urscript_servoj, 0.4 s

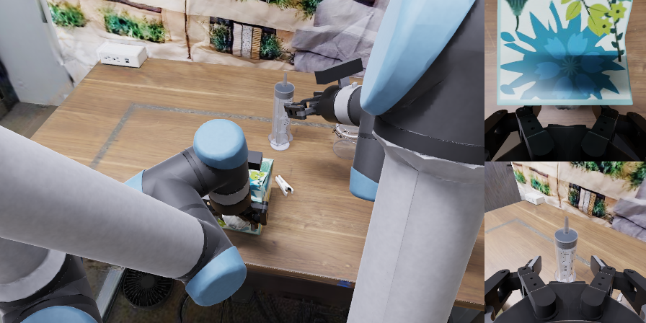R joints -183 -66 124 -200 -54 -25, 610 1 189, 67 56 -50, 64 -76 1, 72. L joints -229 -93 148 -155 -80 -46, 358 110 55, 24 0 -97, -4 -100 -1, 72. Camera -119 0 713, 70 13 -70, 18 -98 -1
servoj([-3.1897, -1.1536, 2.1673, -3.4940, -0.9429, -0.4329]) # right
rq_move(40) # right
servoj([-3.9982, -1.6170, 2.5852, -2.7068, -1.3917, -0.8026]) # left
rq_move(39) # left

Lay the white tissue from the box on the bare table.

servoj([-3.9935, -1.6099, 2.5788, -2.7071, -1.3923, -0.8006]) # left
rq_move(230) # left
